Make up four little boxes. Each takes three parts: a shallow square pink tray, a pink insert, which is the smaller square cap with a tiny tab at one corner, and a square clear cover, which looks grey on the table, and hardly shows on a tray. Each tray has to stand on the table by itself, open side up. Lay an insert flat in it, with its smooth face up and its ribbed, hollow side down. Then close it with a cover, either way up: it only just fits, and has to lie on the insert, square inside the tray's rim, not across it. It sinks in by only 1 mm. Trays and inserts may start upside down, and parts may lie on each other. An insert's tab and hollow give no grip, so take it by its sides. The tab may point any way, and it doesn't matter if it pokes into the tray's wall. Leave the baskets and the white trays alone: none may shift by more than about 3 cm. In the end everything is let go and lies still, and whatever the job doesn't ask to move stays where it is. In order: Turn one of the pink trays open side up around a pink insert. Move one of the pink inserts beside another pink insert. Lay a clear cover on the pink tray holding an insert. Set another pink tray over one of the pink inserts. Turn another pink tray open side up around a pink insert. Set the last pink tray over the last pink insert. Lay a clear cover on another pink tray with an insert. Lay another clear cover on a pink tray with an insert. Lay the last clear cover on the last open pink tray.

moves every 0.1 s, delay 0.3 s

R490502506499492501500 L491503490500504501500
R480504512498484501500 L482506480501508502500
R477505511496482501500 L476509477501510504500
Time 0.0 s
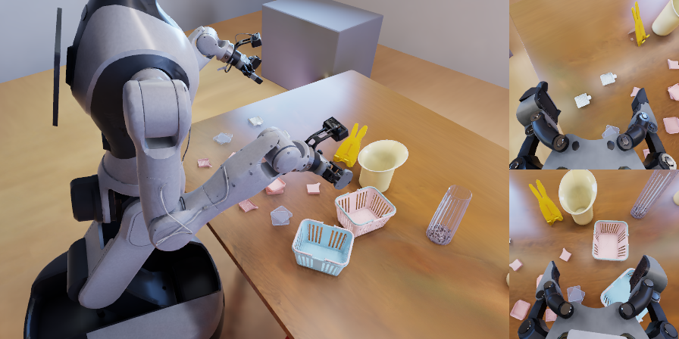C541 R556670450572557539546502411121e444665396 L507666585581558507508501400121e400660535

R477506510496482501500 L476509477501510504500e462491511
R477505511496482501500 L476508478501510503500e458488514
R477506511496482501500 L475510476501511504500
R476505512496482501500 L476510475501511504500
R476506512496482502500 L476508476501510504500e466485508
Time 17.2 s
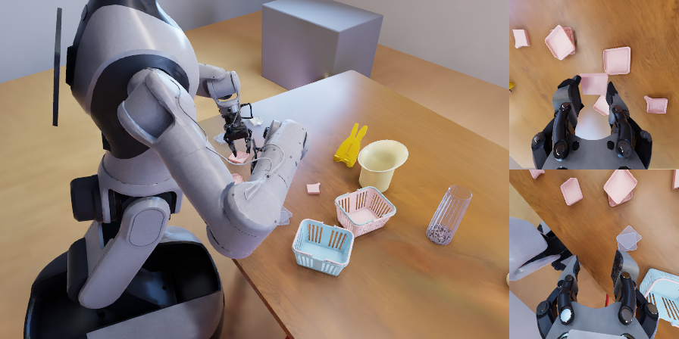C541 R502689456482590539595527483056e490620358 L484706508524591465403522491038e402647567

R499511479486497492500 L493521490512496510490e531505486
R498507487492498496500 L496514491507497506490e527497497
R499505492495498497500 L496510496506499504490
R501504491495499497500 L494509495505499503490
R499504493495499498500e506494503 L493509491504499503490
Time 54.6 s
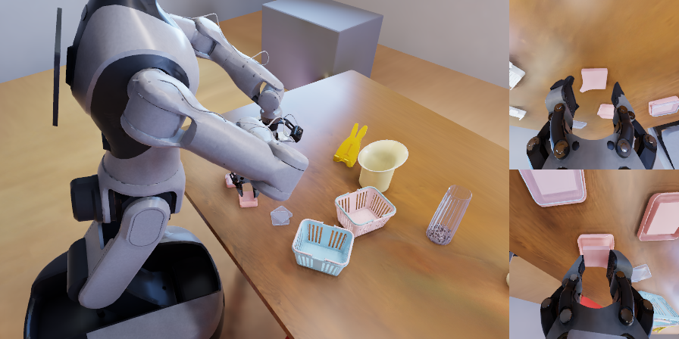C541 R490722475501600500600499508038e509630404 L510724534500600501473501404057e452620569

R500503500500500500504 L499503500
R500505500 L499506500
R500507500500500500490 L499508499
R499507501 L500508500
R499506500500500500504e502496506 L499507500500499500500
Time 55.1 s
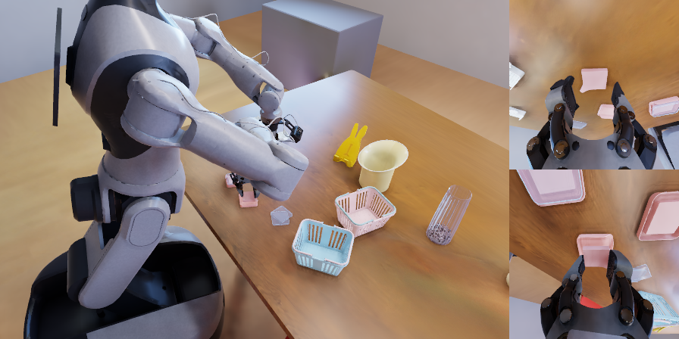C541 R491722474501600500600499508038e509630404 L510725534500600501473501404057e452620569

R499504500e503495505 L499504501
R501501500499500499490
hold
R500500501500500500504
hold
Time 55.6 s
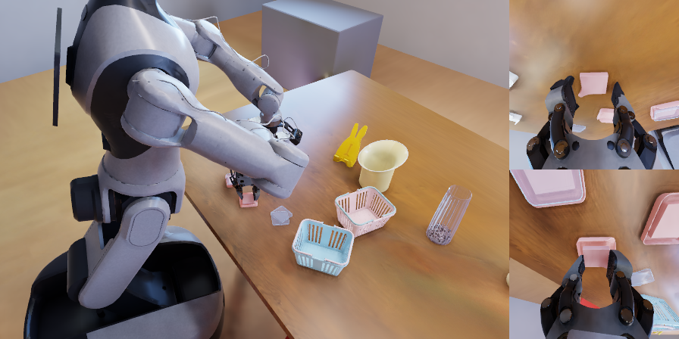C541 R490725474501600500600499509038e509630405 L510727534500600501474500404057e452622568

R501500500500501500490
R500500500500500500531 L500500500500500500473
R500500500500500500532 L500500500500500500473
R500500500500500500523 L500500500500500500482
R500500500500500500506 L500500500500500500493
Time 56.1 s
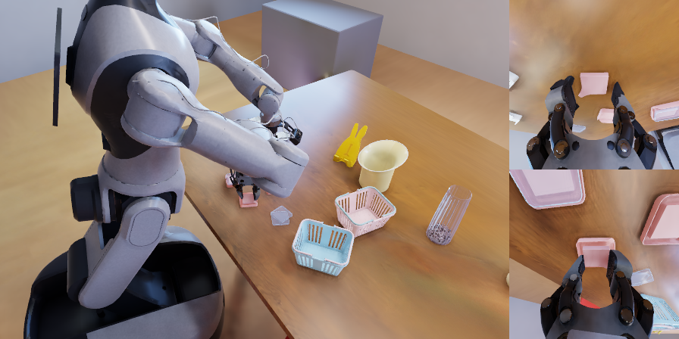C541 R490725475501600499600499508041e509629406 L510727534500600501474501403053e452622568

L500500500500500500493
L500500500500500500493
hold
R501490500 L500493500
R502481499 L500486500
R511481495501492500500 L498481500
R520486489501485500500 L495480500500501500490
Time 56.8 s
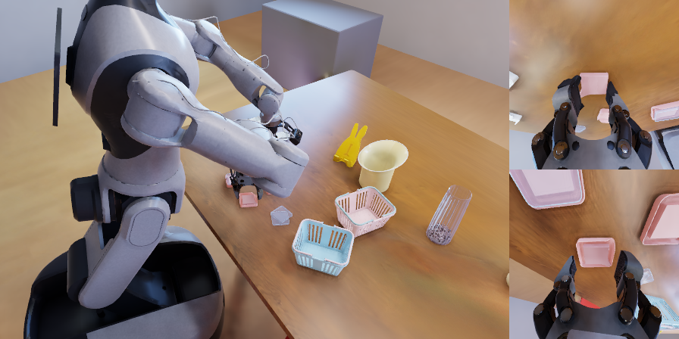C541 R490724474501600499600499508068e509629405 L510727534500600501474501403038e452621569

R527492484500484499500 L484483499500504500490
R527496483500484499500 L475487498500505500490
R526498484500484500500 L467494498500507500490
R526500484500484500500e504484489 L463498498500507500490
R518500489500491499500 L475499499500505500490
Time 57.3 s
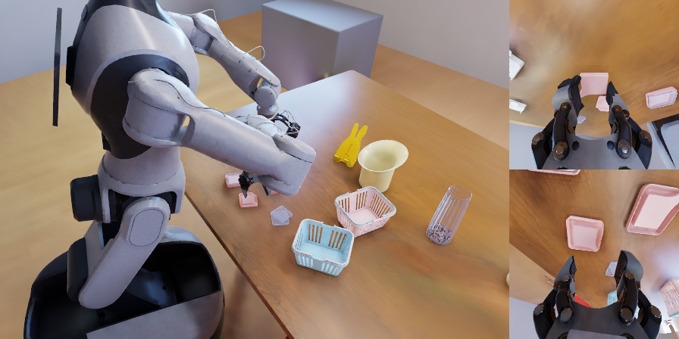C541 R498718470501600500596499529068e512622400 L505719534500600501471501404038e449617574

R518501488499491499500 L475501499500504500490e483503510
R518502488500488500500 L474502499500505500490e481504510
R520502488500490499500 L472503498499504501490
R516504489499494499500 L480503498
R513506491499496500500 L485505499500502500490
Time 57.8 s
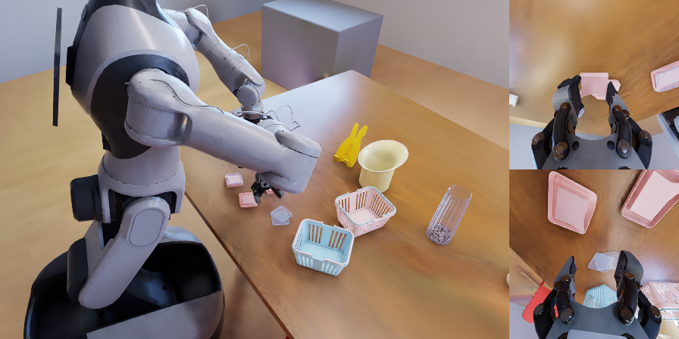C541 R507718464500600501586499551068e513617395 L491718534500600501462501407038e441616580

R512507492500497500500 L488506499
R510506493500498500500 L490504500
R507505494500498500500 L492503500
R506504495 L493503500
R505504495499498500500 L493503500
